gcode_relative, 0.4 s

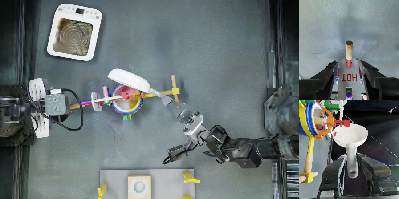R 48 -34 170, 61 79 -1, -5 4 100, 23. L 29 243 108, 8 -49 -87, 99 15 0, 35. Camera 0 7 849, 7 0 -100, 0 -100 0

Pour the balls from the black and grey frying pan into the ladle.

T1 G91 G1 X-0.7 Y0.2 Z-0.6 A-0.2 B-0.5 C0.0 S8.3
T2 G91 G1 X0.0 Y0.0 Z0.0 A0.0 B0.0 C0.0 S34.5
